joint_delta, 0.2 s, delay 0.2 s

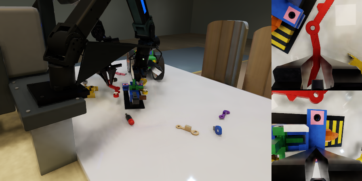R joints 22 137 84 -31 -13 51, 383 -55 78, -2 26 -96, 49 84 22, 0. L joints -25 127 58 -9 15 -114, 301 54 55, 2 -29 -96, -100 5 -3, 15. Camera -146 -737 383, 56 74 -37, 79 -61 0

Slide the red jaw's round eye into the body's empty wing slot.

R499508498513500499500 L501495477569507502485
